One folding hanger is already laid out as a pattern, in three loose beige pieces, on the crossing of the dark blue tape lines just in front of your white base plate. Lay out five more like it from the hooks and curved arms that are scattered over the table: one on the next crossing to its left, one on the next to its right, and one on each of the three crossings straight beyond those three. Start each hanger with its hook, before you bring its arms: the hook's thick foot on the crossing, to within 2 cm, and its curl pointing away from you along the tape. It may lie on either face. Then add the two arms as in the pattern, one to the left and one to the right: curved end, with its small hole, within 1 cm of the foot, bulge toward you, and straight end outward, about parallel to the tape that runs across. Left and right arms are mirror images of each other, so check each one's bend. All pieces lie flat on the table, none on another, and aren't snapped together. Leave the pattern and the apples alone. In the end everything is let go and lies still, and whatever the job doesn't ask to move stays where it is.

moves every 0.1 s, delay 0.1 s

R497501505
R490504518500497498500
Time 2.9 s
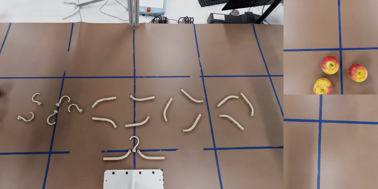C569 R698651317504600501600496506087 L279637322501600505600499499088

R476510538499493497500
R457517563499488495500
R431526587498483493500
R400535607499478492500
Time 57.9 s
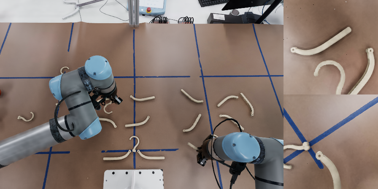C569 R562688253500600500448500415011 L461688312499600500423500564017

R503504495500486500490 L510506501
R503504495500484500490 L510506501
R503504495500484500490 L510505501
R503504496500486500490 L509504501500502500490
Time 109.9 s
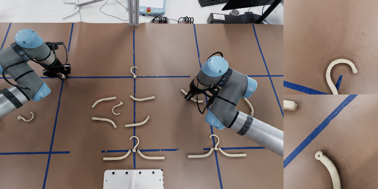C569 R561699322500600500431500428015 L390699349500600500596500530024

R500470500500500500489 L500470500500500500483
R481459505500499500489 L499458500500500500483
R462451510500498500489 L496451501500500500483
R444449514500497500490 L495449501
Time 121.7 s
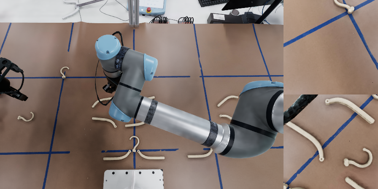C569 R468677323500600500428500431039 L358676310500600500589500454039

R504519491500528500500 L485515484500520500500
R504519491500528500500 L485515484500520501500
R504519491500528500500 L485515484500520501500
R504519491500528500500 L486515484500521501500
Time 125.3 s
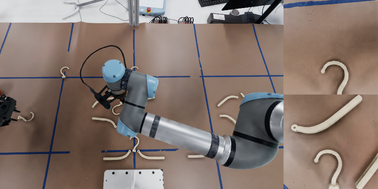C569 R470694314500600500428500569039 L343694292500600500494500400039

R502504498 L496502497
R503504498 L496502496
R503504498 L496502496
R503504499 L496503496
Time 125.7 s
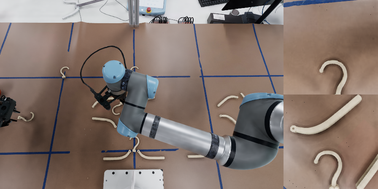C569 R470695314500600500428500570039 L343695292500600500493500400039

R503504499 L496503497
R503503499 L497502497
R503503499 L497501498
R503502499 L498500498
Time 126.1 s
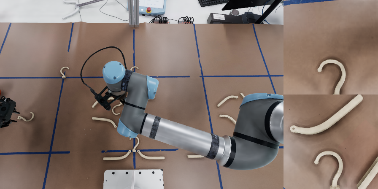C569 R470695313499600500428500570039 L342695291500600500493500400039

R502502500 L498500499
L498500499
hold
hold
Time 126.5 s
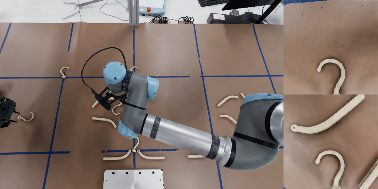C569 R471696313500600500428500570039 L342696291500600500493500400039

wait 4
R497499497 L500502500
R494499493 L500504499
R493503493500499500500 L500506499500501500500
R493506492 L500508499
R494508495 L500509499
R496510497 L501510500
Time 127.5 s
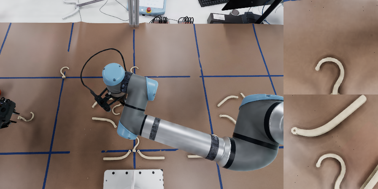C569 R470697312500600500428500570039 L341697290500600500493500400039

R497508498 L501508501
R497505499 L502506501
R498503499500499500461 L502504501500501500461
R498502499500499500461 L502503500500501500461
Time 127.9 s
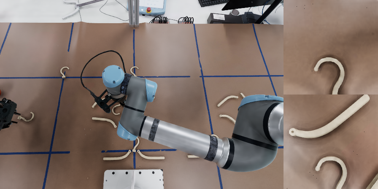C569 R470699311500600500428500569039 L341699290500600500492500400039

R498501499500499500461 L502502500500501500461
R498500499 L502502500
R498485499500500500475 L501486500500501500470
R498469500500500500483 L501471500500500500484
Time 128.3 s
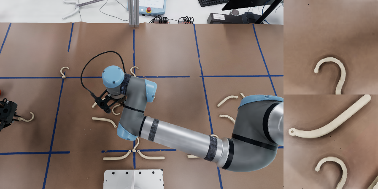C569 R470699311500600500427500569017 L341699290500600500492500400017

R517458506500503500483 L510459492500499500484
R536450514500505500483 L517452483500497500484
R555449521500510500490 L525449475500494500490
R568449524500514500490 L531449470500492500490
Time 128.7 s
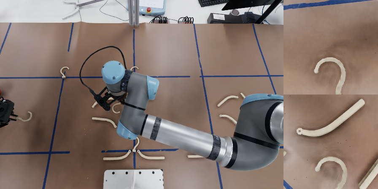C569 R472691312500600500429500570017 L344691289500600500492500400017

R556461519500512500490 L525461475500493500490
R559461520500514500490 L527461473500493500490
R561460521500515500490 L528460472500493500490
R567457523500517500490 L531457469500492500490
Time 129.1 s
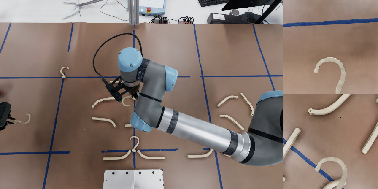C569 R486681318500600499436501577017 L351681283500600500498500400017

R573453526500518500490 L534453466500491500490
R557463520500514500490 L526463473500492500490
R559462520500515500490 L527462473500492500490
R561460521500515500490 L528461472500492500490
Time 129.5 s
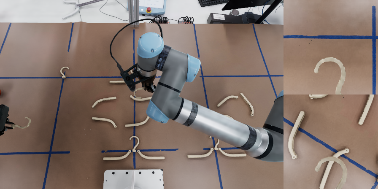C569 R502671323500600499447501585017 L358671276500600500504500400017

R554471518500517500490 L524471476500491500490
R546481516500517500490 L519482480500491500490
R537493512500518500490 L514494485500490500490
R530500510500518500490 L510502489500490500490
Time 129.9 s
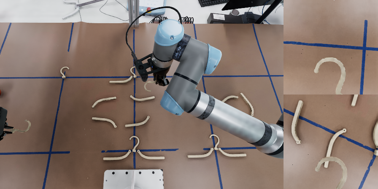C569 R514664328500600499459501591017 L365664270500600500511500401017

R526505509500518500490 L508506490500490500490
R524506509501518501490 L508508491500490500490
R523507509501518501490 L507509492500490500490
R522508508501518500490 L507510492500490500490
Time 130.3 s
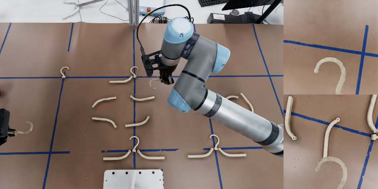C569 R520665330500600499471501596017 L367665268500600500518500402017

R522508508500518500490 L507510492500490500490
R522508508500518500490 L507511492500490500490
R523509508500518500490 L507510492500490500490
R523509508500518500490 L507510492500490500490
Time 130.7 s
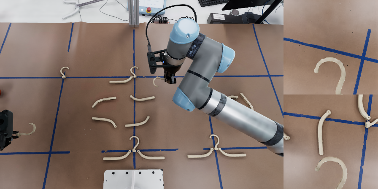C569 R525667332500600500485500599017 L369667266500600500526500403017

R523509508500518500490 L507510493499490500490
R523509508500518500490 L507511493500490500490
R523509509500518500490 L507511493500489500490
R523509509500518500490 L508511493500490500490
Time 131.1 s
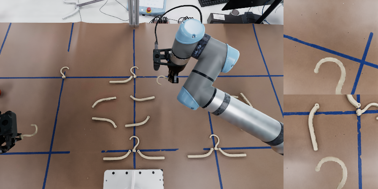C569 R530669334500600500500500600017 L370670265500600500533500406017

R523509509500518500490 L508511493500490500490
R523510508500518500490 L508510493500490500490
R523510508500518500490 L508510493500490500490
R523510508500518500490 L508510493500490500490
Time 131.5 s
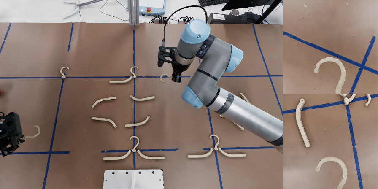C569 R535671336500600500514500599017 L372672263500600500541500409017

R523509508500518500490 L508510493500490500490
R523509508500518500490 L508511493500490500490
R523509508500518500490 L508511493500489500490
R523509508500518500490 L507511493500490500490
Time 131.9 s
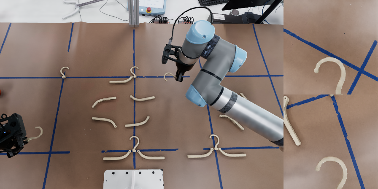C569 R540674338500600500529500596017 L374675261500600500548500412017

R523509508500518500490 L507510492500490500490
R523509509500518500490 L507510492500490500490
R524509509500518500490 L508510492500490500490
R523509509500518500490 L508510493500490500490
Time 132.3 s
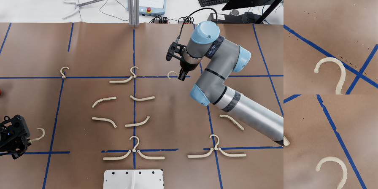C569 R545676340500600500543500591017 L376678259500600500555500417017

R523509508500518500490 L508511493500490500490
R523509508500518500490 L508511493500490500490
R523509508500518500490 L508511493500490500490
R523509508500518500490 L508510493500490500490
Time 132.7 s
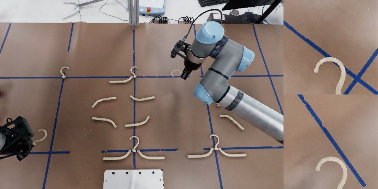C569 R551678342500600500555500583017 L378680258500600500562500422017

R523510508500518500490 L508510493500490500490
R524510508500518500490 L508510493500489500490
R524510508500518500490 L507511493500489500490
R523509508500518500490 L507511493500490500490
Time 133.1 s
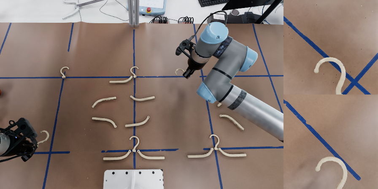C569 R556681344500600500568500573017 L380683256500600500569500428017

R523509508500518500490 L507510493500490500490
R523509508500518500490 L507509493500490500490
R523509508500518500490 L507508494500490500490
R523509508500518500490 L506508494500490500490
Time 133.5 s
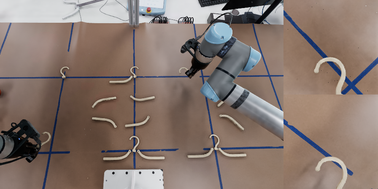C569 R561683346500600500578500562017 L382685254500600500575500434017

R523509508500518500490 L506508495500490500490
R523509508500518500490 L505507495500490500490
R523509508500518500490 L505507496500490500490
R523509508500518500490 L504506496500490500490
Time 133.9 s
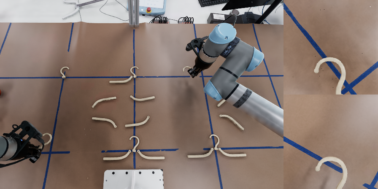C569 R566685347500600500586500552017 L383687253500600500579500439017

R523509508500518500490 L504506496500490500490
R523509508500518500490 L504505496500490500490
R522509508500518500490 L504505497500490500490
R521508508500517500490 L503504497500490500490
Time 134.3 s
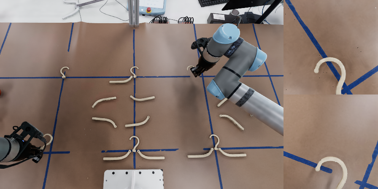C569 R572688350500600500593500537017 L385689252500600500585500447017

R517506506500514500490 L503503498500492500490
R515505506500514500490 L502503498500492500490
R514505505500515500490 L502503498500492500490
R514505505500516500490 L502503498500491500490
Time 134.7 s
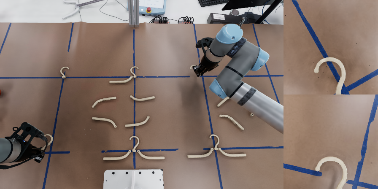C569 R575689351500600500597500526017 L385690251500600500588500452017

R513505504500516500490 L502503498500491500490
R511504504500513500490 L502502498500493500490
R510503503500514500490 L502502498500492500490
R509503503500514500490 L502502499500492500490
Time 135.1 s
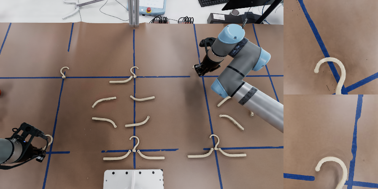C569 R578691352500600500599500513017 L386691251500600500591500459017

R508502503500512500490 L501502499500494500490
R508502503500513500490 L501502499500493500490
R507502503500515500490 L501502499500493500490
R506501502500512500490 L501501499500494500490
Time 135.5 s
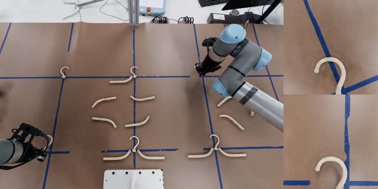C569 R580692353500600500600500502017 L386691250500600500593500464017

R506501502500514500490 L501501499500493500490
R506501502500515500490 L501501499500492500490
R505501501500512500490 L501501499500494500490
R505501501500512500490 L501502499500494500490
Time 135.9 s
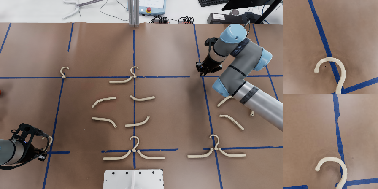C569 R581692353500600500600500491017 L386691250500600500595500469017

R504501501500511500490 L502502499500494500490
R504501501500511500490 L502503499500494500490
R504500501500510500490 L502502499500495500490
R504500502500507500490 L502502499500496500490
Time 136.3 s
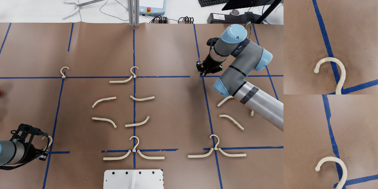C569 R582692353500600500598500482017 L387692250500600500597500474017

R504500502500505500490 L501502499
R505501502 L501501499
R505501502 L501501499
R505501502 L501501499
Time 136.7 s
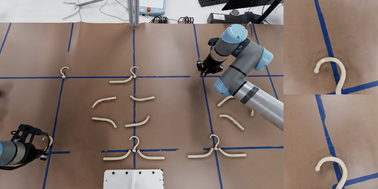C569 R583693354500600500597500477017 L387693250500600500597500476017

R505501502 L501501499
R505501502 L501502499
R505501501 L501502499
R505501501 L501502499
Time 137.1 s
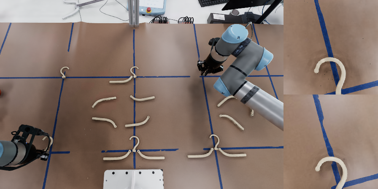C569 R583693354500600500597500476017 L388693249500600500597500477017

R504501501
R504500501
R503500501
R502499501
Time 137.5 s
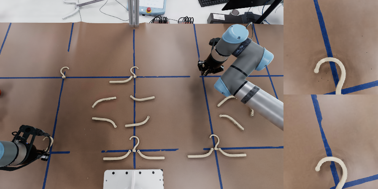C569 R584693354500600500597500476017 L388693249500600500597500477017

R502499501
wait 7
R499504499 L501502497500503500490
R498507499 L502505494500506500490
R498510499500501500490 L502509494500509500490
R498512499 L502512494500511500490
R498513499 L501513496500509500490
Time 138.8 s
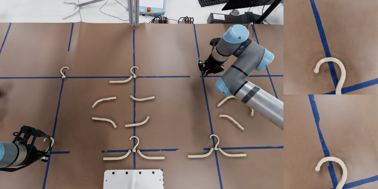C569 R585694354500600500597500476017 L388694248500600500596500473017

R497513500 L501514497500507500490
R497510500 L501511498500504500490
R497507500 L501508498
R497504500 L501505499
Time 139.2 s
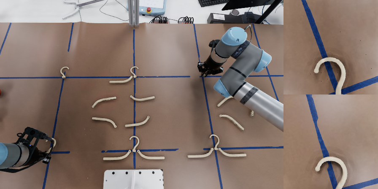C569 R585697354500600500597500475017 L388697248500600500594500467017

R497502500 L501502499
R498502499501500500514 L501502499500500500514
R498502499500500500514 L501502499500500500514
R499486500500500500514 L501487499500500500514
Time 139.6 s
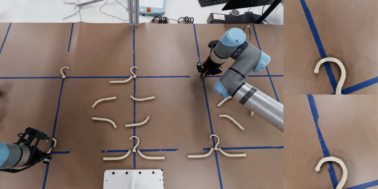C569 R584698354500600500597500475017 L388698248500600500594500466017

R500471500500500500514 L500471499500500500514
R509458481500499500509 L518459512500502500514
R520449462500497500500 L533451524500504500500
R529446444500494500500 L550447536500508500500
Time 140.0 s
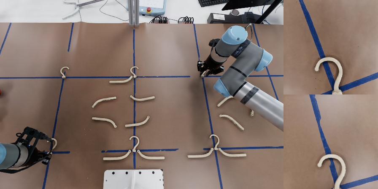C569 R584695354500600500597500475031 L389694247500600500594500466031

R525457450500495500500 L545458531500507500500
R528457444500493500500 L550457535500509500500
R529456440500492500500 L554456538500510500500
R533452432500491500500 L561453542500512500500
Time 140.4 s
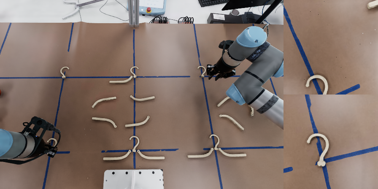C569 R591683341500600500598500480031 L401682256500600500592500460031

R527461445500493500500 L549462534500510500500
R521474456500492500500 L539475527500511500500
R516488468500492500500 L528489520500511500500
R513498475500491500500 L522499516500512500500
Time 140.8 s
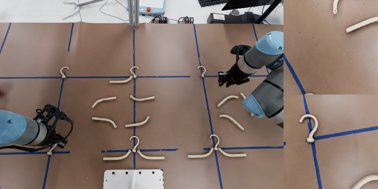C569 R597674328500600500599500487031 L413674265500600500588500452031

R511505477500489500500 L518506514500513500500
R510508479500489500500 L517510514500514500500
R510509479500488500500 L517511513500515500500
R509510480500488500500 L517512513500515500500
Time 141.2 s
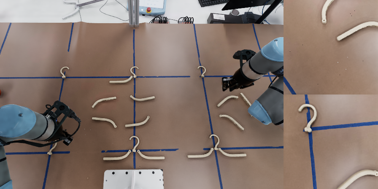C569 R600675322500600500600500495031 L418674268500600500582500443031

R509510480500488500500 L517512513500515500500
R509510480500489500500 L517512513500515500500
R509510479500489500500 L517512513500514500500
R510510479500489500500 L517512513500514500500
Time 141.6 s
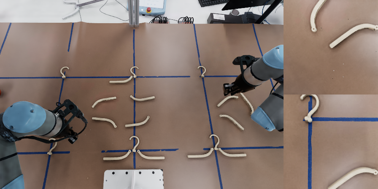C569 R603677318500600500600500505031 L422677271500600500574500433031

R510510479500489500500 L517512513500514500500
R510510480500488500500 L517512513500515500500
R510510480500488500500 L517512513500515500500
R509510480500488500500 L517512513500515500500
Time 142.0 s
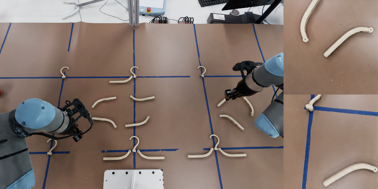C569 R605680313500600500599500514031 L426680274500600500565500424031

R509510480500488500500 L517512513500515500500
R509510480500489500500 L517512513500515500500
R510510480500489500500 L517512513500515500500
R510510479500489500500 L517512513500515500500
